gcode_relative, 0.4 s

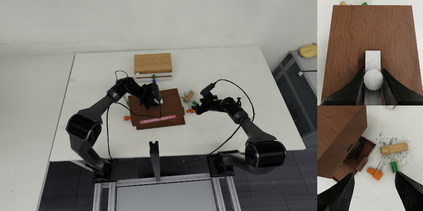R 285 -200 137, 50 41 -76, 62 -78 -1, 58. L 296 26 163, 6 -54 -84, -99 -14 2, 24. Camera -171 18 954, 49 -1 -87, -5 -100 -1

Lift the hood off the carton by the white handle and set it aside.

T1 G91 G1 X-7.1 Y26.7 Z0.3 A-0.6 B0.8 C-2.3 S73.8
T2 G91 G1 X0.6 Y36.2 Z4.5 A0.2 B0.1 C6.6 S0.0
